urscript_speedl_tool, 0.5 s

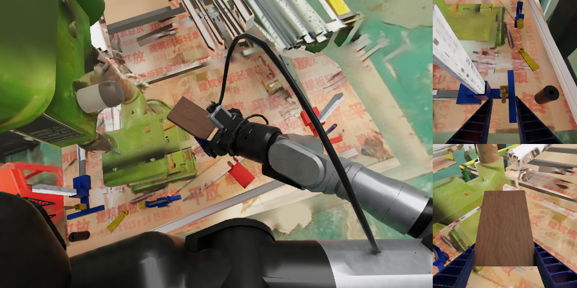R -102 609 238, -78 44 44, 52 8 85, 81. L -624 720 11, 75 63 20, 26 0 -97, 36. Camera 843, -11 95 29, 99 11 0

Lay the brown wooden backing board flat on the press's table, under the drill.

speedl(in_tool([0.054, -0.100, 0.039, 0.29, -0.05, -0.18]), a=5) # right
rq_move(156) # right
speedl(in_tool([0.000, 0.000, 0.000, 0.00, 0.00, 0.00]), a=5) # left
rq_move(164) # left
